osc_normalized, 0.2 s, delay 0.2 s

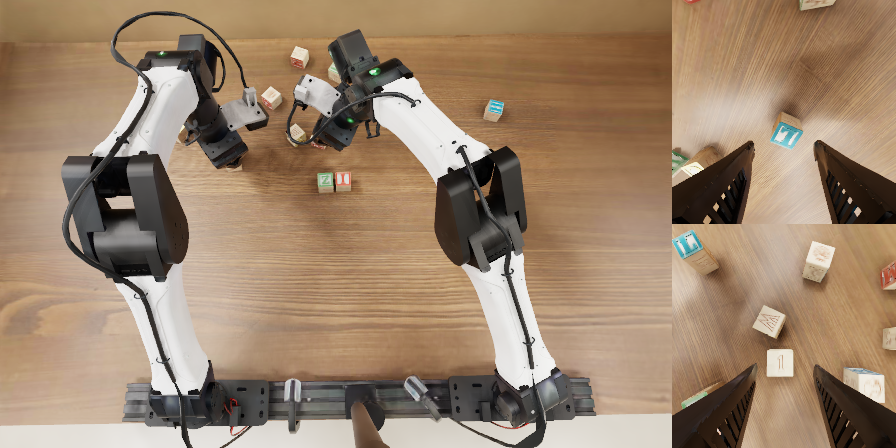R 504 54 51, 20 45 -87, 92 -39 1, 57. L 455 243 57, 4 -4 -100, -83 -56 -1, 57. Camera 65 30 786, 31 0 -95, -2 -100 -1

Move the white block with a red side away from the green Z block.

[0.005, 0.010, -0.027, -0.013, 0.006, -0.004, -0.29, -0.001, -0.004, 0.000, -0.032, 0.005, 0.567, -0.28]
